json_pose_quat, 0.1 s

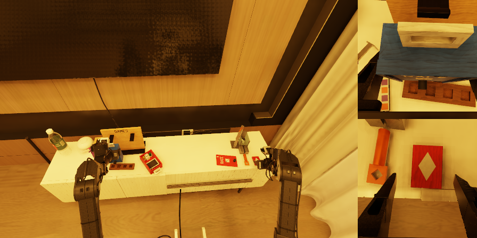R 474 -479 45, 68 2 -73, 3 -100 0, 62. L 538 408 126, 82 5 -57, 6 -100 0, 84. Camera -51 62 965, 70 -5 -71, -6 -100 1
{"right": {"position": [0.474, -0.479, 0.045], "rotation": [0.006, -0.930, -0.015, -0.368], "gripper": 0.062}, "left": {"position": [0.538, 0.408, 0.126], "rotation": [0.015, -0.887, -0.025, -0.461], "gripper": 0.084}}

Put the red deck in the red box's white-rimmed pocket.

{"right": {"position": [0.489, -0.481, 0.034], "rotation": [-0.004, -0.931, -0.004, -0.364]}, "left": {"position": [0.540, 0.408, 0.125], "rotation": [0.013, -0.886, -0.024, -0.462], "gripper": 0.068}}
